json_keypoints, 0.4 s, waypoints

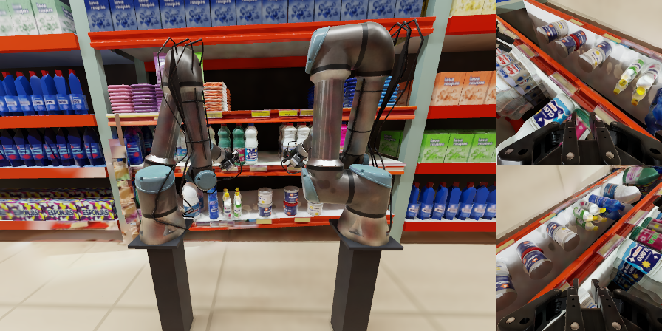R 440 -167 34, 77 32 -55, 18 71 68, 26. L 439 129 38, 83 -36 -43, -4 73 -68, 25. Camera -559 14 277, 97 4 -25, 4 -100 -2
{"right": {"points": [347.8, -205.7, 100.0, 436.2, -183.2, 18.7, 444.6, -150.8, 49.7]}, "left": {"points": [339.6, 171.6, 89.8, 438.2, 145.1, 22.8, 439.7, 112.0, 53.4]}}

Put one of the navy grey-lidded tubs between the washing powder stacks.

{"right": {"points": [352.3, -192.5, 56.9, 444.7, -167.1, -18.7, 453.6, -138.6, 15.1]}, "left": {"points": [343.8, 134.1, 46.1, 445.6, 105.9, -15.2, 447.7, 75.9, 18.9]}}
